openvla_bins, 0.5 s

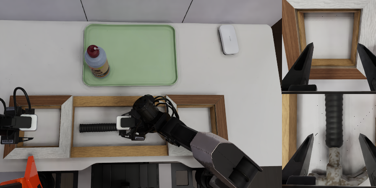R -64 116 820, -70 16 70, -2 -98 21, 66. L -347 104 712, 30 20 93, 2 98 -22, 66. Camera 873, 6 -21 -98

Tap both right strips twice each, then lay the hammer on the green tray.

121 130 141 128 127 127 66 128 128 128 128 128 128 179
